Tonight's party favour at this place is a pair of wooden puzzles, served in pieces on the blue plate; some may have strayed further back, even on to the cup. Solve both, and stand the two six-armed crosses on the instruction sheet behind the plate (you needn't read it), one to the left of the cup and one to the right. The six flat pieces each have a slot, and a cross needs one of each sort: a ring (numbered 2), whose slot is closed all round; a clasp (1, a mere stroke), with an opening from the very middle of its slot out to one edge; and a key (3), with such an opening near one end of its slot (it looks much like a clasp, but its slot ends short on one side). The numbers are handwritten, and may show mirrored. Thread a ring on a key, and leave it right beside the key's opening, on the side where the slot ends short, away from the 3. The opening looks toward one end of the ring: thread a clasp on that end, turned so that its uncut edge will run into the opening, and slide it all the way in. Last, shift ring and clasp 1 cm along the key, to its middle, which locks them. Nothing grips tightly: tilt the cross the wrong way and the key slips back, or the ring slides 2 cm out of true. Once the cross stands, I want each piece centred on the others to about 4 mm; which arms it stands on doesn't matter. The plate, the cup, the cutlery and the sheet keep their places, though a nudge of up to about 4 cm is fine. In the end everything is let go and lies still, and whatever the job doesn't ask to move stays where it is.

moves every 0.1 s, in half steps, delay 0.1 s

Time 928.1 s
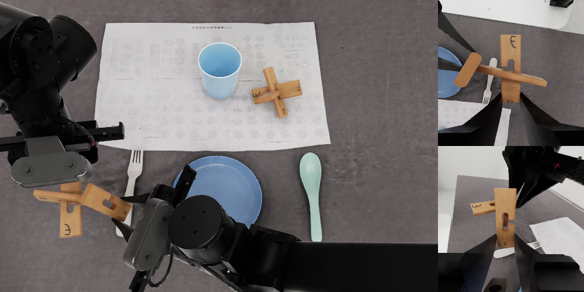C563 R467652304420540545540480589028 L450647314501599485401498487027

R497496510497494500490
R499500512494486501490
R498506506490470503490
R497510500488460503490
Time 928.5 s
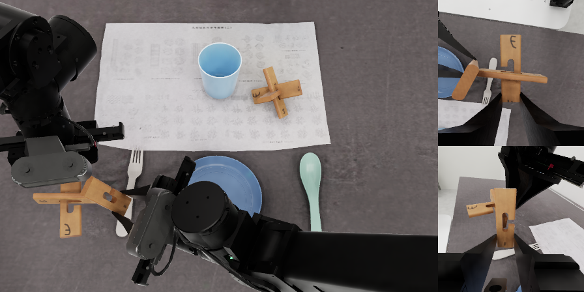C563 R467652306416541537533484593028 L450647314501599485401498487027

R492514497487456508490
R490516493489458512490
R486514495495468524490
R482508497501480533490
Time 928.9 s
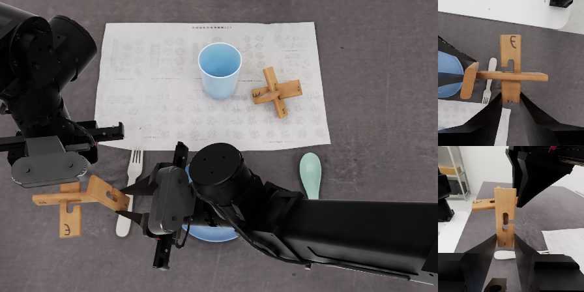C563 R466655307407535513511493599028 L450647314500599485401498487027

R481506496502490538490
R480502498501494540490 L504498501
R481498496499496536490 L504498501
R482496494498498530490 L504500501
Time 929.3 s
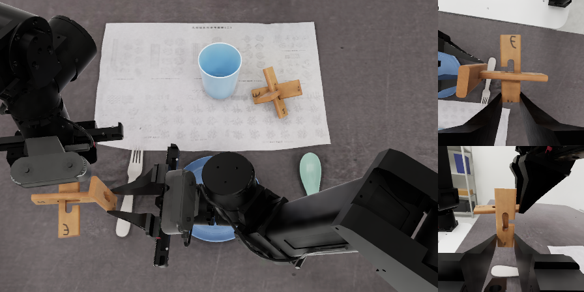C563 R462656308401510509508493599028 L450647314499599485401497487027

R487498493497498518490 L506500499
R495500497497500508490
hold
R500504500
